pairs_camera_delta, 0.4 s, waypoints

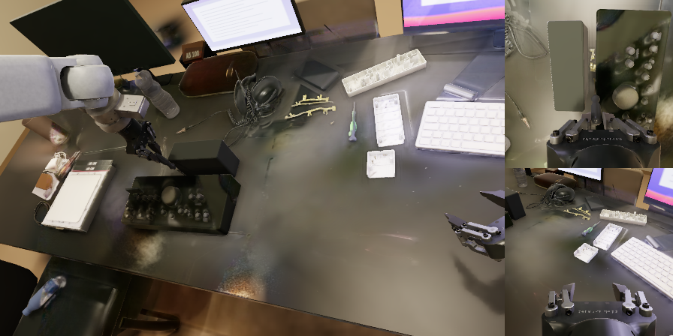R 331 58 508, -1 -20 98, 84 -54 -10, 61. L -248 -28 871, 23 45 86, -19 89 -41, 19. Camera 710, -41 -50 -76

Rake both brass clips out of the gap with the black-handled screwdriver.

R: position x=+0 y=-1 z=+0 rotation rx=-0.5 ry=-0.2 rz=+0.5 grip=+1 | L: position x=+1 y=-3 z=+2 rotation rx=+0.3 ry=-0.1 rz=-0.2 grip=-19
